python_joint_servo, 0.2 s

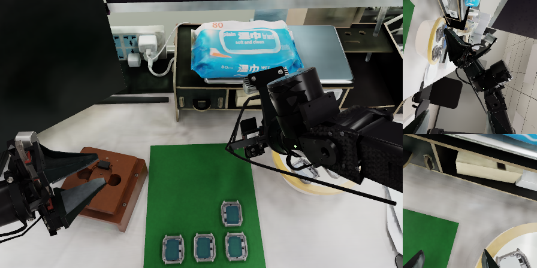R joints 27 103 71 -15 10 8, 443 -111 108, 66 14 -74, 25 -97 4, 45. L joints 2 81 32 35 68 -86, 323 158 183, 40 -91 -10, 22 -1 98, 48. Camera 72 19 604, 59 -3 -80, -5 -100 0
right.servo_j([0.464, 1.804, 1.238, -0.262, 0.177, 0.139])
right.gripper.move(0.045)
left.servo_j([0.036, 1.408, 0.552, 0.606, 1.183, -1.504])
left.gripper.move(0.048)

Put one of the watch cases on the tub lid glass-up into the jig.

right.servo_j([0.407, 1.717, 1.180, -0.417, 0.073, 0.037])
